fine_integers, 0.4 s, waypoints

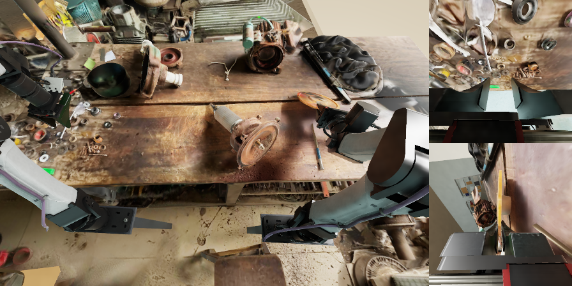R 417 -436 73, 88 -21 -42, -40 13 -91, 6. L 305 514 82, 7 3 -100, -5 -100 -4, 51. Camera -18 -68 613, 44 4 -89, 5 -100 -2
41670,-43569,7333,-13345,17391,-10864,640,30501,51433,8161,-31044,722,-1042,5123

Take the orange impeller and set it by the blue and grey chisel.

41523,-44039,5938,-13061,16994,-11570,0,29250,51232,7211,-31417,1047,66,5221
